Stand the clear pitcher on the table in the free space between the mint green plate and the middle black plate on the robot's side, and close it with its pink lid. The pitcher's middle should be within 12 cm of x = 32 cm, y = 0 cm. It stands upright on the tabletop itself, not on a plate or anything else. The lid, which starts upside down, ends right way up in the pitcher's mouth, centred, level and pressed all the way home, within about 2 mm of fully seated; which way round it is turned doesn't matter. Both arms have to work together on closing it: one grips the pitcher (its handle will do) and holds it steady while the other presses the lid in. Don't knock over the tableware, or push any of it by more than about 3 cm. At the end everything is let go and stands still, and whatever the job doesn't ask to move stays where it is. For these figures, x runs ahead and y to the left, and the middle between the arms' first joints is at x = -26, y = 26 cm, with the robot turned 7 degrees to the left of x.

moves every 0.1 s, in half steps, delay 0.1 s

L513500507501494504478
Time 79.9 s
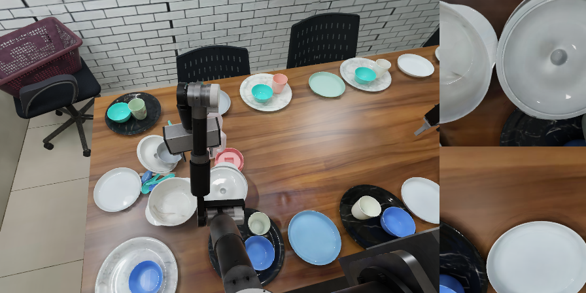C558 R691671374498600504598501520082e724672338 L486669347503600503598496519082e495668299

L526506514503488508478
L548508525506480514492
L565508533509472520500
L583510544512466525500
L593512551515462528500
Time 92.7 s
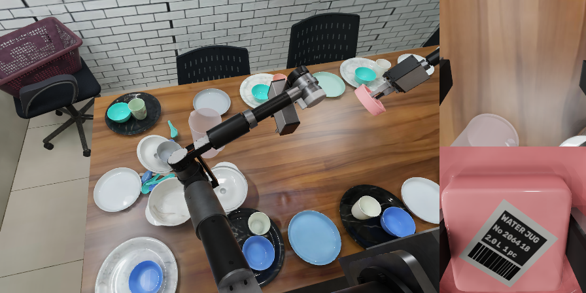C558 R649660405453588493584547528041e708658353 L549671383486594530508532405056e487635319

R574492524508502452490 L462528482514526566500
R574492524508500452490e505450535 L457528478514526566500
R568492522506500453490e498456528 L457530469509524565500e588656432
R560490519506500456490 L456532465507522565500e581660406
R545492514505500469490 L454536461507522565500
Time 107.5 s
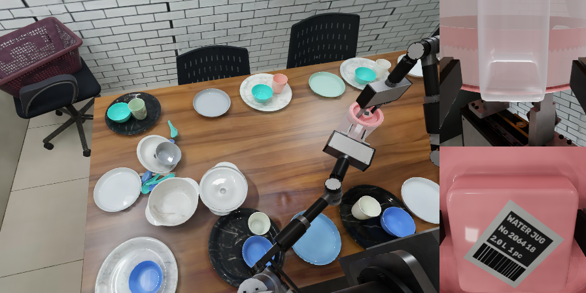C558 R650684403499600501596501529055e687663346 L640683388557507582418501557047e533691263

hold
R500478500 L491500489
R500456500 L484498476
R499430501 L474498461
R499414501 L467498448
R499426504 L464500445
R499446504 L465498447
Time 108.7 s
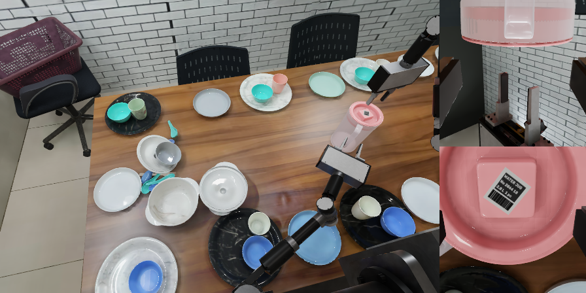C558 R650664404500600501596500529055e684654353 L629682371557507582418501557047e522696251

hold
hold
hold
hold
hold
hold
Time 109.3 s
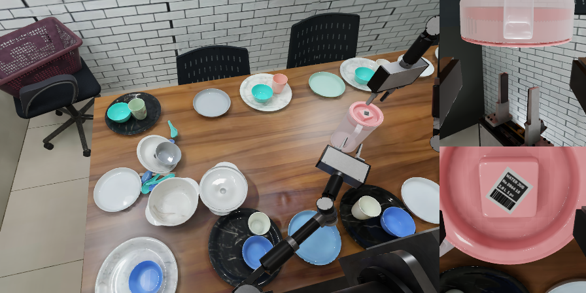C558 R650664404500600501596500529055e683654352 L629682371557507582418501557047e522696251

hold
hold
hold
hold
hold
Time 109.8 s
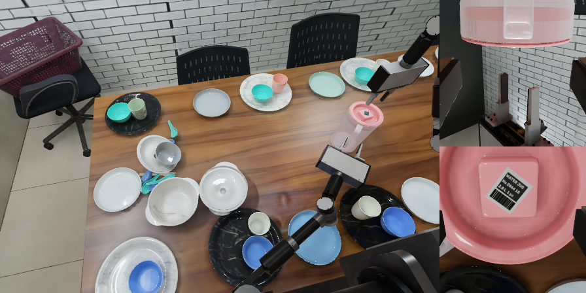C558 R650664404500600501596500529055e683654352 L629682371557507582418501557047e522696251

hold
hold
hold
hold
hold
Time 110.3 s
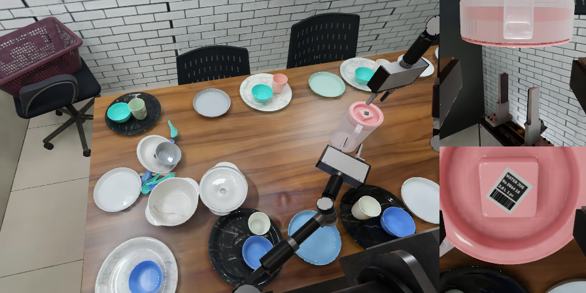C558 R650664404500600501596500529055e683654352 L629682371557507582418501557047e522696251

done
